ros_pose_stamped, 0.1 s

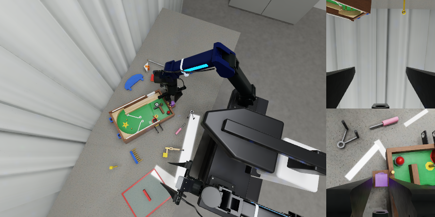R 363 -105 78, -24 35 -90, 67 73 10, 29. L 257 255 269, 98 2 -20, -2 100 -2, 82. Camera 303 190 962, 11 -26 -96, -92 -39 0
right_pose: {position: {x: 0.3626, y: -0.1053, z: 0.0777}, orientation: {x: -0.345, y: -0.913, z: -0.125, w: 0.180}}
right_gripper: {position: 0.0294}
left_pose: {position: {x: 0.2569, y: 0.2551, z: 0.2690}, orientation: {x: -0.014, y: 0.775, z: 0.000, w: 0.632}}
left_gripper: {position: 0.0819}

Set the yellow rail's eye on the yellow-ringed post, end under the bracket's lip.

right_pose: {position: {x: 0.3654, y: -0.1264, z: 0.1081}, orientation: {x: -0.350, y: -0.916, z: -0.141, w: 0.136}}
right_gripper: {position: 0.0289}
left_pose: {position: {x: 0.2801, y: 0.2645, z: 0.2687}, orientation: {x: -0.022, y: 0.812, z: 0.018, w: 0.583}}
left_gripper: {position: 0.0672}
